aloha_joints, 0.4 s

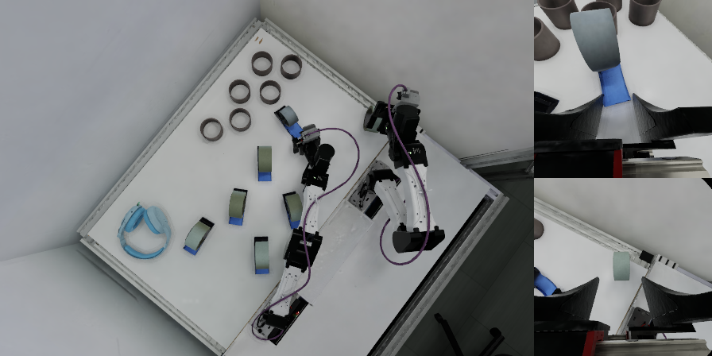R joints -48 42 38 -39 11 12, 139 -488 170, 35 -67 -66, -89 -45 -2, 87. L joints -68 159 125 8 -37 -16, 343 -294 27, 82 -45 -34, -48 -88 1, 56. Camera 292 -6 1184, 4 -6 -100, -78 -62 1
[-1.192, 2.767, 2.181, 0.147, -0.639, -0.273, 0.61, -0.835, 0.737, 0.671, -0.673, 0.200, 0.217, 0.94]

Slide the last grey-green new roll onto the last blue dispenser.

[-1.192, 2.767, 2.181, 0.147, -0.639, -0.273, 0.32, -0.844, 0.798, 0.660, -0.652, 0.193, 0.210, 0.94]
